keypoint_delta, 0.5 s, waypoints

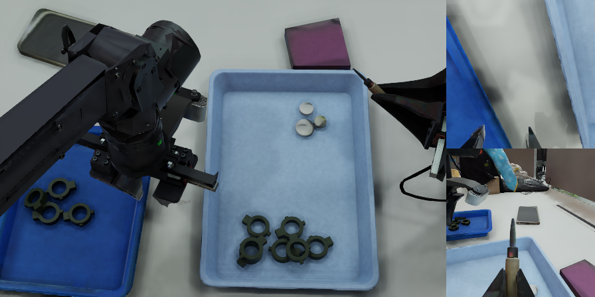R 155 738 448, -95 0 33, 33 3 95, 10. L -105 795 354, 2 100 -8, 93 -5 -37, 37. Camera 860, -3 89 46, 100 3 0

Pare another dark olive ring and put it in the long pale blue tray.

R500500500503500510497499491 L379505532482504504505498526
